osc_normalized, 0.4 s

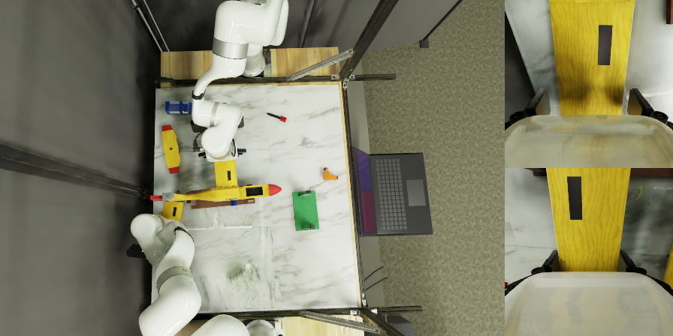R 108 -118 118, -1 -6 -100, 100 7 -1, 76. L 335 130 13, 0 1 -100, -99 16 0, 88. Camera 16 134 1284, -1 -17 -98, -100 3 0

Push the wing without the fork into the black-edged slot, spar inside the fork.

[0.000, 0.000, 0.000, 0.000, 0.000, 0.000, 0.21, 0.000, 0.001, -0.024, 0.000, 0.000, 0.000, -0.99]
